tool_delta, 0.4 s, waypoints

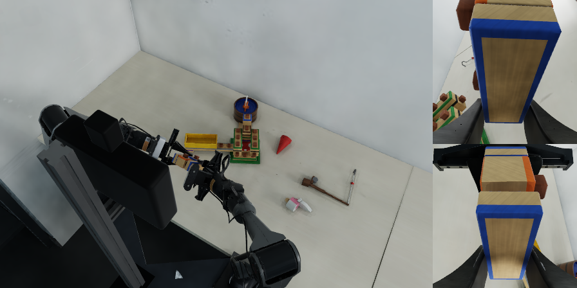R -62 963 644, -46 47 75, 41 -64 65, 31. L -107 989 696, 92 29 -26, -39 64 -66, 31. Camera 1176, -1 79 61, 100 1 0

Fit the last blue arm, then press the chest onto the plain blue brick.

R513494506503502500469 L511503503498505502469
